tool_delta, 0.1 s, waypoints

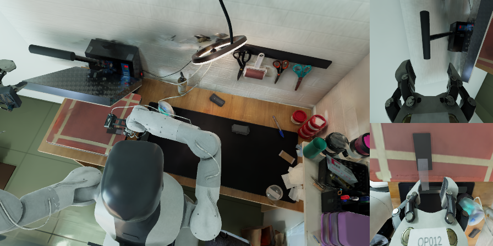R -303 1101 483, -44 87 21, 22 -12 97, 47. L -559 629 481, 53 23 81, -5 97 -24, 83. Camera 1234, 0 91 42, 100 0 0

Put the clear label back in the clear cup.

R488483492514483501495 L500500501499500500501
